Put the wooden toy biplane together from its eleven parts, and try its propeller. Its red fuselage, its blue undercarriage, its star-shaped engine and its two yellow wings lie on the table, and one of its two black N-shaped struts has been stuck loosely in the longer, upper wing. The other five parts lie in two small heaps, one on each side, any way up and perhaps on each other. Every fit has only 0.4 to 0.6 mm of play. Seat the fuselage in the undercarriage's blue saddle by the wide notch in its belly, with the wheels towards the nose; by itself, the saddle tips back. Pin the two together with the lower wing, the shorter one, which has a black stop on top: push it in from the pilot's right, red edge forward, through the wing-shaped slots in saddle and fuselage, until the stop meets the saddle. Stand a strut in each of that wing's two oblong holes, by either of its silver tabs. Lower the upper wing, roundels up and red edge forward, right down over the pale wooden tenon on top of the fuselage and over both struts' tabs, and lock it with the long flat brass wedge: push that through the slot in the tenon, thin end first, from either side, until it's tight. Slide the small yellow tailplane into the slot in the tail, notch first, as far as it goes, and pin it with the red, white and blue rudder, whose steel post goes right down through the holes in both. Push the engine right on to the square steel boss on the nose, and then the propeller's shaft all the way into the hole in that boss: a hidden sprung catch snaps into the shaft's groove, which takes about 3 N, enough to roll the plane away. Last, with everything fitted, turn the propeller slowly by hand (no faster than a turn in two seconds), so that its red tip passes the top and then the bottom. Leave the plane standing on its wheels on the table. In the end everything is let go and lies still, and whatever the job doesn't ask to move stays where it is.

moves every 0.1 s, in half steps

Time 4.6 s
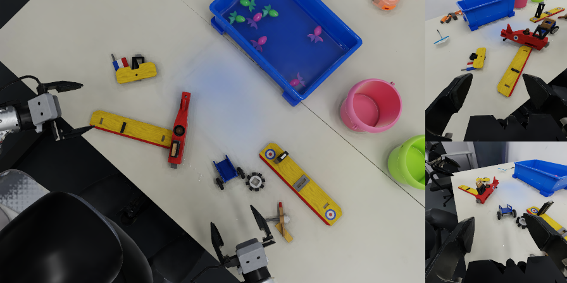C583 R508702239465530589593500536083e493676168 L433707295582549530527514405083e388669238

R500508513487498494486 L512502498505514507495
R501518525474496488486 L526502495509528512495
R501524536464494483482 L533502490511538517491
R499528537461494482488 L534504489511540519493
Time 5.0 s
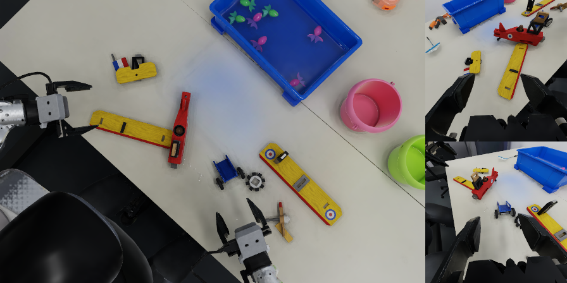C583 R509705244466545583592499539062e498675171 L437707294582554520511520403074e388669242

R499530537460496483488 L536502489511540519492
R501534536460496483492 L536504489511540519495
R501534536458496484492 L536506487511540519493
R501536532458496484500 L536506487511540519495
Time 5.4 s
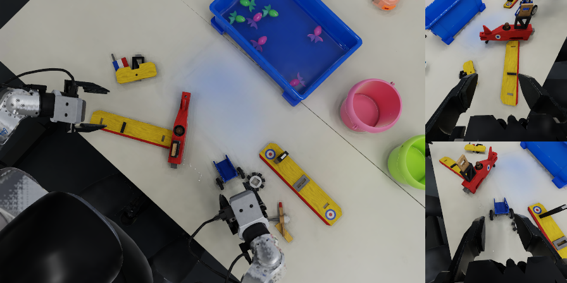C583 R509709252468565569590498543050e508676179 L444708293579562504484527405065e388669251

R502534527457496482500 L534506488511538519493
R504534522457496482500 L534506489511538519495
R503526509470498488500 L536504489511540519493
R503518497485502495500 L538506488511540519495
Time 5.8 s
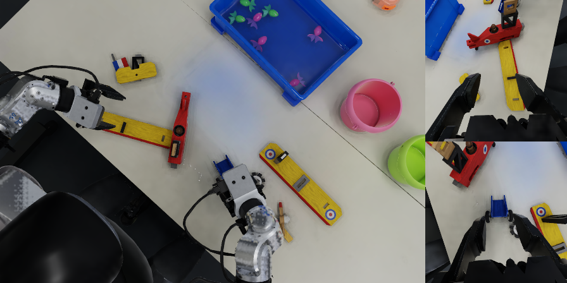C583 R509713256472580554589500546049e515675190 L450708292571570491459530414057e390669260

R504510494495504498500 L538506488510538522494
R507500502 L538508488510538522500
R506496504 L536508487512538521495
R507496506 L536510487511538519500
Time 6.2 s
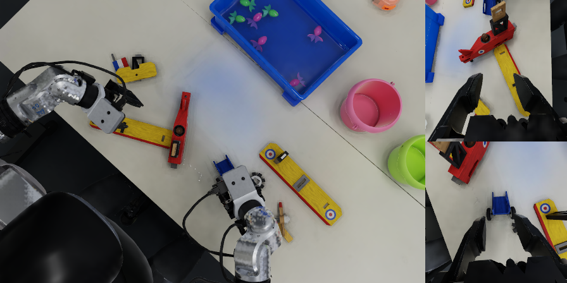C583 R509714255473581552589501545049e515675190 L458709290559578480437530429050e395669270

R506496504 L536508489512540521500
R503496503 L535508491510538522500
L529512491511538524500
L529512491511538524500
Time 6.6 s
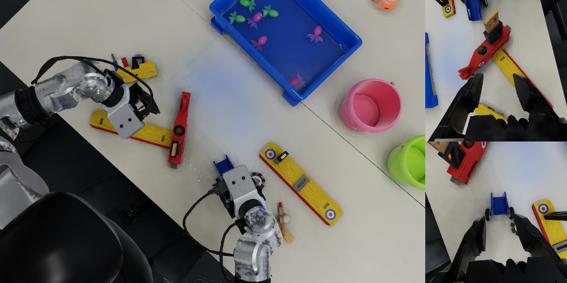C583 R509714256473581553589500545049e515675190 L465709288544586473418526449049e404669279

L530510493512538521495
L530510493512538521495e557484545
L528508494514538520500e558478542
L526510495513538523500
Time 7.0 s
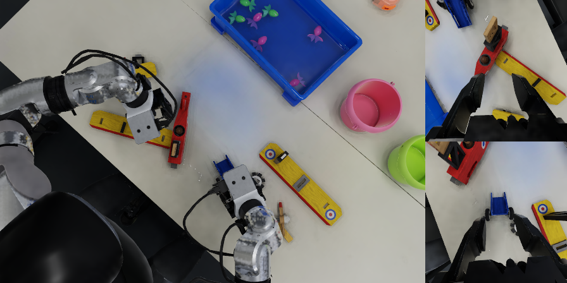C583 R509713256474581553589500545049e515675190 L472710287527592471406519472045e415668286

L528510494512538521500
L529506498514538520500
L516502503509524514500e542474521
L515502505509522512500e537468520
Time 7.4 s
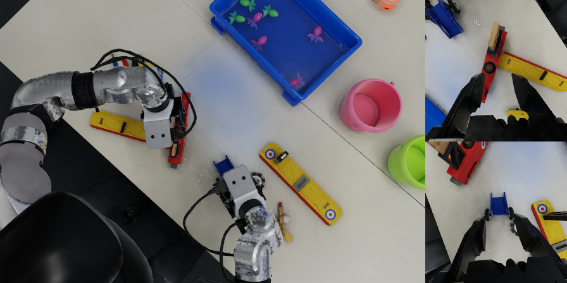C583 R509713256474581553589500545049e515675190 L476711286511596473401510493045e425666290

L515502501508522510500
L523500498508524510500
L514496503507514506500
L515494507507512506500e528472511
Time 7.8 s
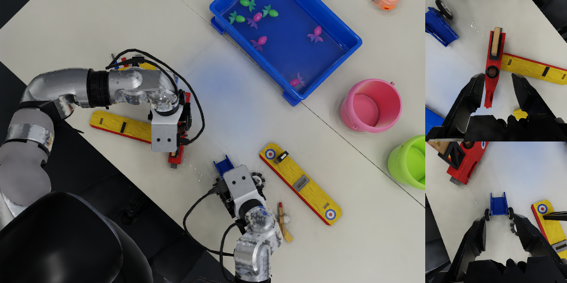C583 R509713256474581553589500545049e515675190 L478712285502597474400504505045e431664291

L518494508508514505500e532468512
L520494503507518506500
L518498502505518507500
L517494505506512504500
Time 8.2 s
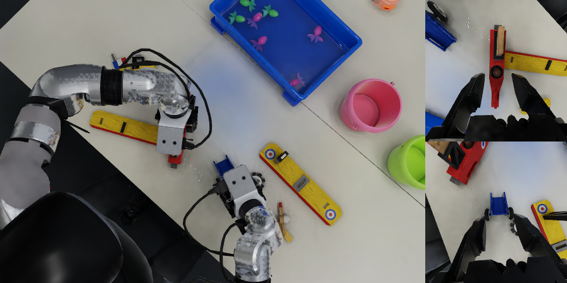C583 R509713256474581553589500545049e515675190 L480713285495597477401499516045e437660292

L512490508504506500500e517476506
L510490509e507476508
L508490505
L508492504
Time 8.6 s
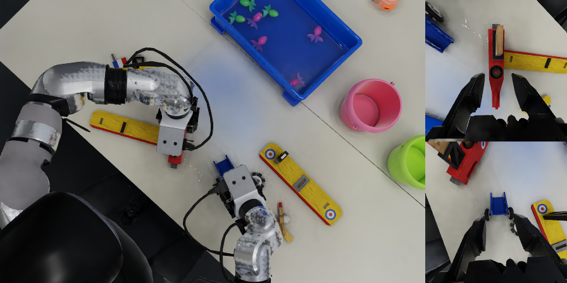C583 R509713256474581553589500545049e515675190 L480713285493597478402497518045e438659293

L511488507
L511488507
L508492504
L505496502
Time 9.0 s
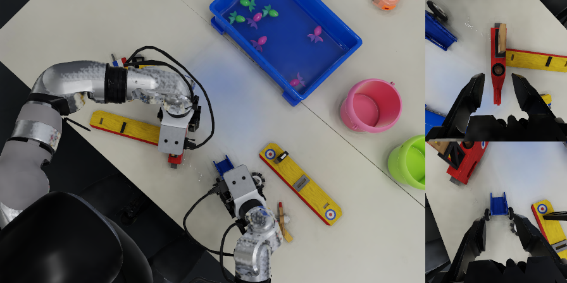C583 R509713256474581553589500545049e515675190 L481712285495598479402498518045e438658293

hold
hold
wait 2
R496510508 L499512503
R495518515499500498500 L497522503502498499500
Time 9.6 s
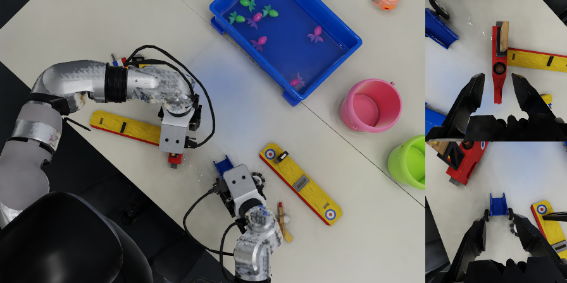C583 R509714257474581553590499545049e515676191 L482712286496598479401499516045e439658293

R493524515 L495528504
R493524511 L492528503
R495520508 L494524500e503494501
R495516508 L495522498e503492503
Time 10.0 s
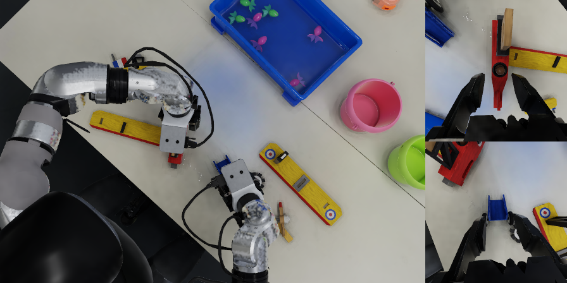C583 R509717259475581553590499544049e514677193 L482716287497598480401500516045e439659292

R492516507 L493522494
R492516507 L493522494
R494514507499500498500 L495518493
R495508504499500498490 L494514496501500502489
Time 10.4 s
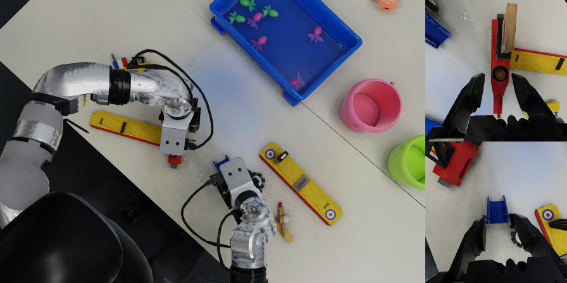C583 R508719260476581553590498544047e514678194 L481718286497598480401500516042e439658292

R494504502500500500490 L495510498501502502489
R494504500498498501495 L497506497500502500494
R494502500 L495506498
R494502500 L495506498
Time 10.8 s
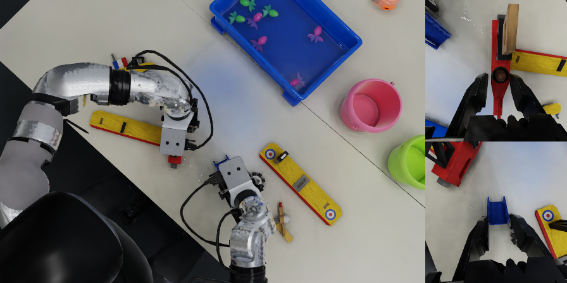C583 R508719260476581553590498544040e514678194 L481719286497598479401500515034e439659292

R497502499 L496504500
R498502501501500502460 L496504500501502502466
R498502501501500502460 L497502499501502502466
R500502500500500500466 L497502499501500502473
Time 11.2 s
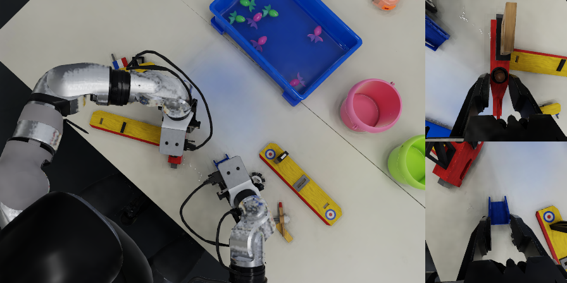C583 R508719260475581553589498545034e513678194 L481719286497598479401500516028e439659292

R501502497500502500466 L497502499501500502473
R501502497500502500466 L500502500500500500473
hold
hold
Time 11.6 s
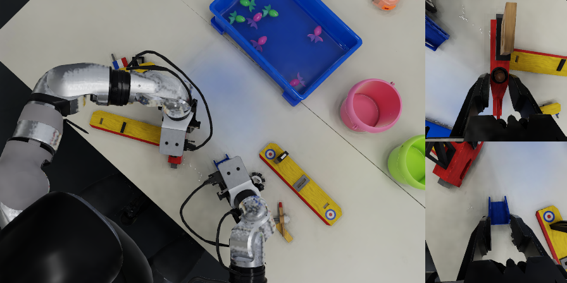C583 R508719260475581553589498545034e513678194 L481719286497598480401500516028e439658292

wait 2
R497492499508504504490 L499476498
R494484500518510508490 L501450497498496501490
R490482502530512512490 L511424490496488500490
R488484507537514514490 L527410481489480493490
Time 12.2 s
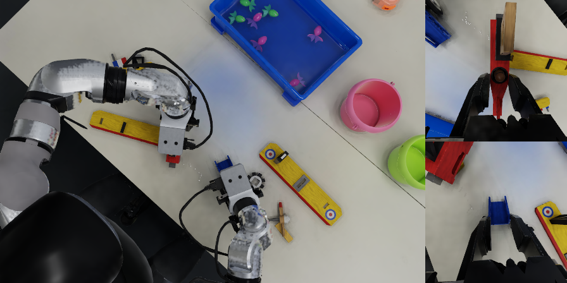C583 R507719259477574563593497537034e509680189 L481712285495598479401498512028e438656294

R488484509531508510490 L525430482490482495490
R489484510531510510490 L527450480488476496490e507468506
R491484510538512511490 L531462476485470495490e510472505
R489484510543516514490 L534474470482464496490
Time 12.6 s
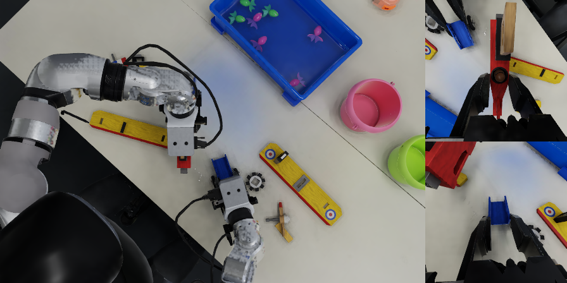C583 R505718259479560577596497529034e501682182 L485704282500596472400499497028e439652294

R489484510545516513490 L529486470480462497490
R473486514536512510490 L530494476485468495490
R463488516528508507490 L527500481489476493490
R459490515518504504490 L523502487492484495490
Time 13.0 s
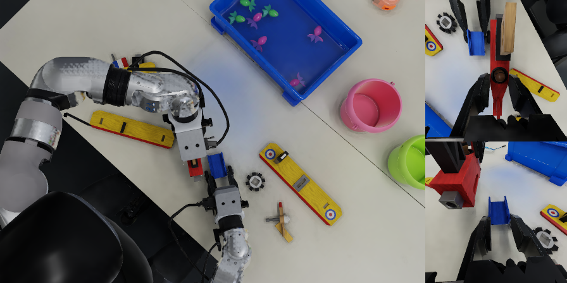C583 R501718261483543589598499519034e493684180 L488706277505594465402498480028e440653294

R468490512514500503490 L519496493494490496490
R472494510507496502490 L515490499498494494490
R471496509504496500490 L511488500498496494490e501486504
R469498509 L511486500e501484504
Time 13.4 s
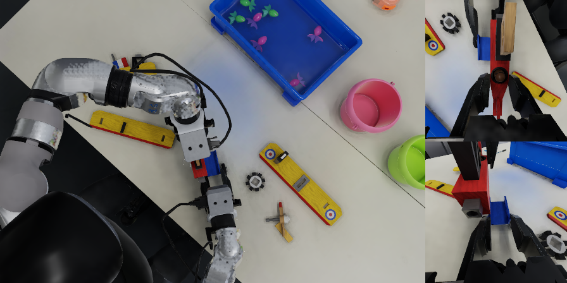C583 R498718262484541590598498518034e490685180 L489707277507593464403498477028e441654294

R471496509 L506488500
R471498509503496503490 L506490500
R470498507503496503490 L507490502
R468500505 L506492500
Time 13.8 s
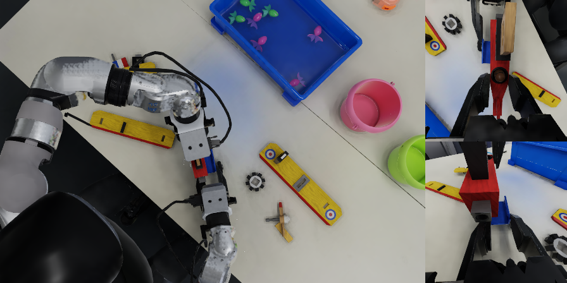C583 R496718263485540591598498518034e489686180 L489706277508593464403499476028e441653294

R474500503 L504494500
R477500502 L502496499
R483500500501496504490
R483500500501494504490
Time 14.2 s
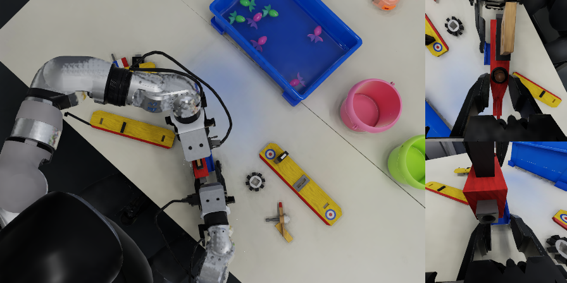C583 R495718263485539591598497517034e488686180 L490705277508593464403499477028e441652294

R483500500500494504490
R483500500500496504490
R487500499
R491500499
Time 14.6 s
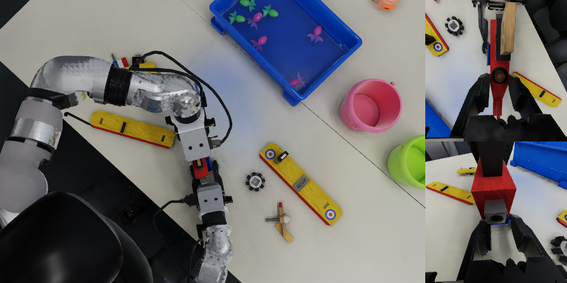C583 R494718263483539591598498519034e488686180 L490705277508593464403500476028e441652294

R496500500
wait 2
L507504502502502499490
L513506501501506497490
L511514502
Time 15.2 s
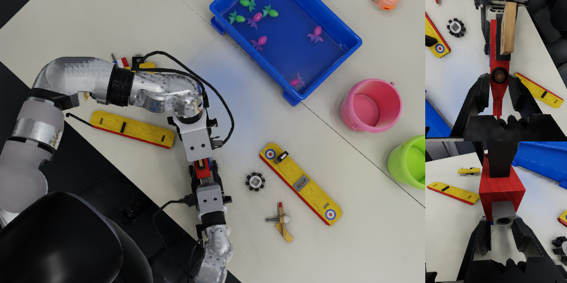C583 R493718263483539591598499519034e488686180 L491706276509592463403500478028e442652294

L505518502
L501520502
L498522501
L498520501
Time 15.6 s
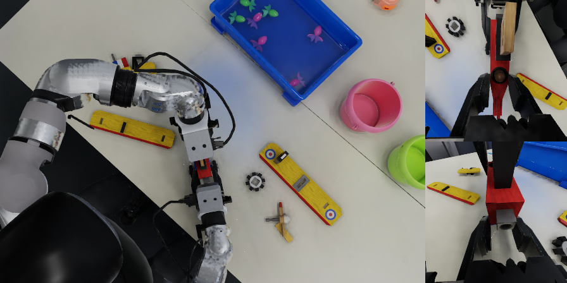C583 R493718263483539591598499519034e488686180 L491708277509592463402501478028e443654293

L498518501
L498520501
L497516499
L497510499
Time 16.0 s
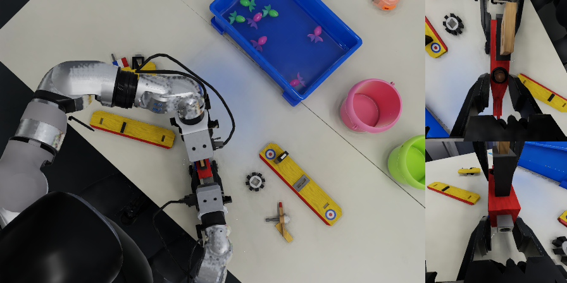C583 R493718263483539591598499519034e488686180 L492710277509593463402501478028e443655293

L497506499
L497506499
L497506499
L497506499
L500504500
hold
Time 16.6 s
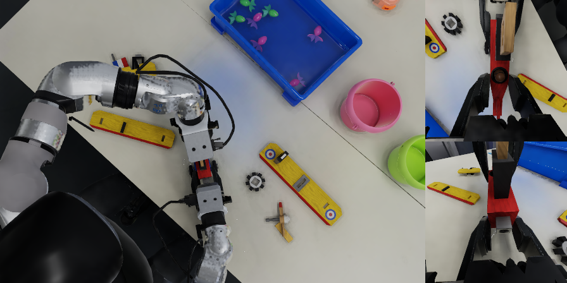C583 R493718263483539591598499519034e488686180 L491711277509593463402501479028e443655293

hold
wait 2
L497500499
L496500500
L497500499
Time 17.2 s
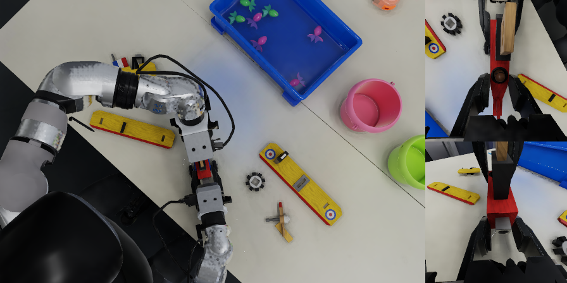C583 R493718263483539591598499519034e488686180 L491711276509593463402501479028e443655293

L498500501
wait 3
L500502500
L500504500
L500506500
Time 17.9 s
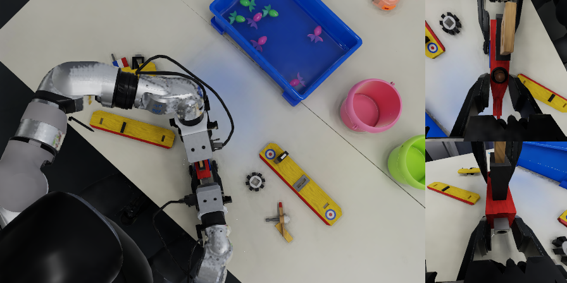C583 R493718263483539591598499519034e488686180 L491711276508593463402501479028e443655293

L500506500
L500508500
L502510499
L502512499
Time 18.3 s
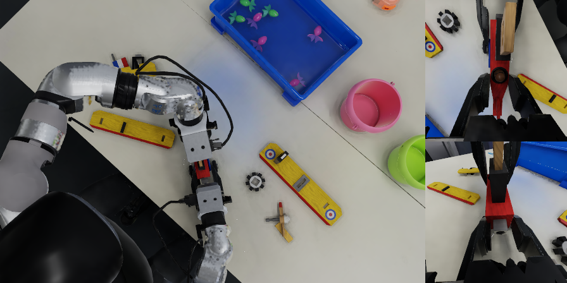C583 R493718263483539591598499519034e488686180 L491712277508593463402500479028e443656292

L502514499
L502516499
L502514499
L501514497
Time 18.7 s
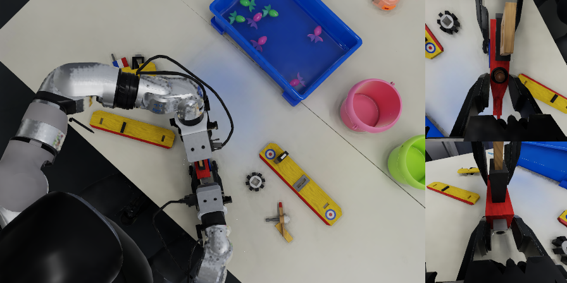C583 R494718263483539591598499519035e488686180 L491712277508593463402501480028e443656292

L501512497
L501512497
L499512496
L499506496
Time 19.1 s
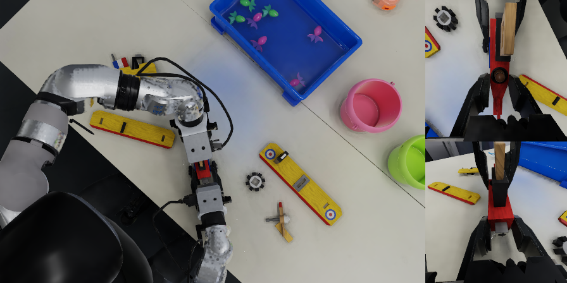C583 R493718263483539590598499519035e488686180 L491715277509593464402501479028e443657292

hold
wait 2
L502502499
L503506501
L501508502
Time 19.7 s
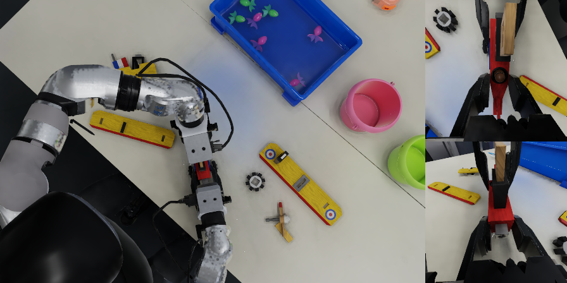C583 R493718263483539590598499519035e488686180 L491715276508593463402500479028e443657292

L500508504
L499510503
L500510500
L500510500
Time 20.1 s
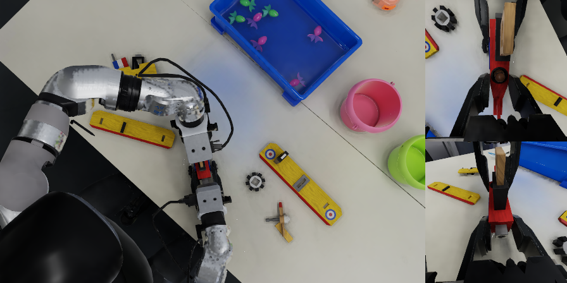C583 R493718263483539590598499519035e488686180 L491716276508593463402501480028e444658292

L501508502
L499506503
L498506501
L498506501
L499506503
L499506503
L499506503
L500506500
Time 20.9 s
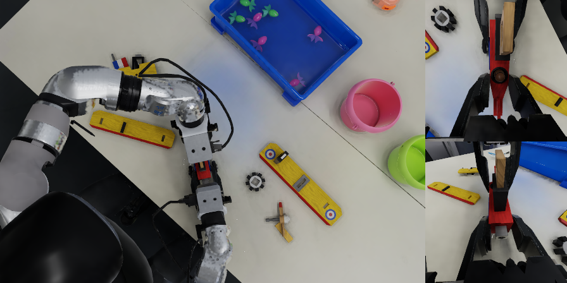C583 R493718263483539590598499519035e488686180 L491716276508593463402501480028e444658292

L500504500
L500504500
L500504500
L500504500
L498504501
R499500498 L500504500
R500498496 L500504500
R501498497 L498504501
L498504501
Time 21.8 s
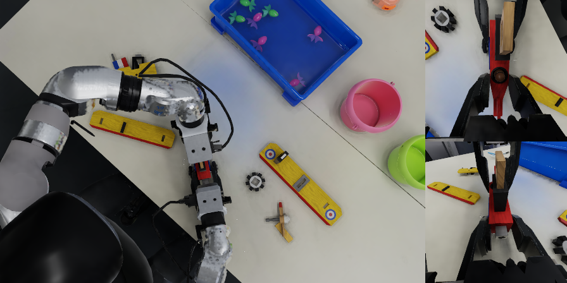C583 R493718263483539590598499519035e488686180 L491716276508593463402501480028e444658292

R499500498506498500490 L499504503
R497498497513498501490 L499504503
R497498497511498502490 L499504503
R497498499507500502490 L498504501
